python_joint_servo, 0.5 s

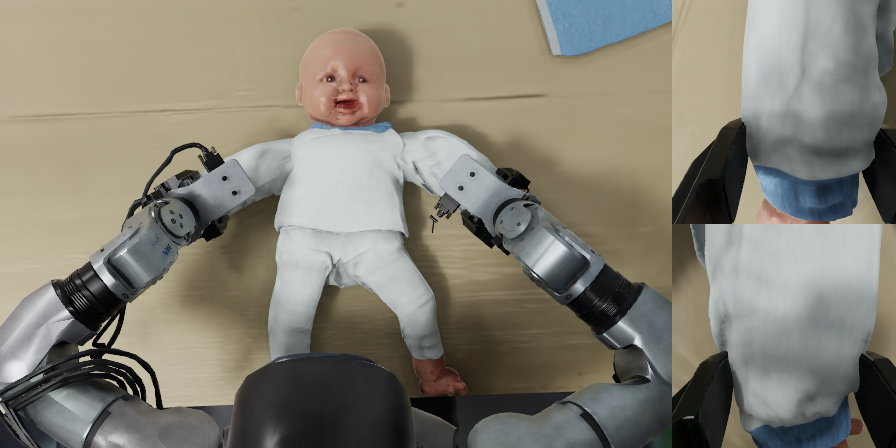R joints -49 -65 42 -21 50 66 6, 287 -185 48, 42 11 -90, 73 -63 27, 58. L joints -55 71 -49 -23 -48 66 -12, 282 175 43, 37 -14 -92, -81 -53 -24, 55. Camera 149 2 861, 12 1 -99, 0 -100 -1
right.servo_j([-0.863, -1.141, 0.728, -0.364, 0.880, 1.145, 0.106])
right.gripper.move(0.058)
left.servo_j([-0.962, 1.234, -0.858, -0.395, -0.831, 1.159, -0.201])
left.gripper.move(0.055)

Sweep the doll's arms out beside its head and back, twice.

right.servo_j([-1.224, -1.119, 1.200, 0.040, 0.294, 0.664, 0.763])
right.gripper.move(0.019)
left.servo_j([-1.340, 1.126, -1.337, 0.028, -0.211, 0.681, -0.842])
left.gripper.move(0.016)
